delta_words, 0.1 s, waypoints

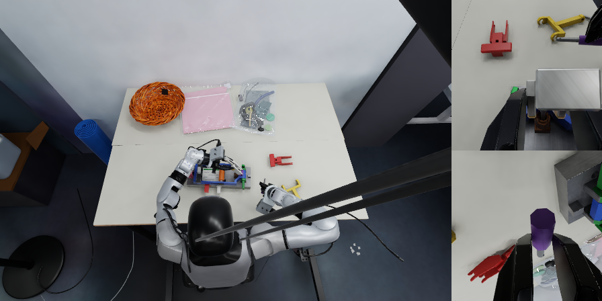R 149 954 351, -18 84 51, -88 -37 29, 14. L 10 894 434, 92 40 -4, -4 0 -100, 27. Camera 1046, -1 87 49, 100 2 0

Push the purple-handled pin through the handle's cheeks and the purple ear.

R left 68 up 4 away 3 tipaway 4 ccw 10 tipleft 5 close 14 L up 1 tipaway 0 close 14
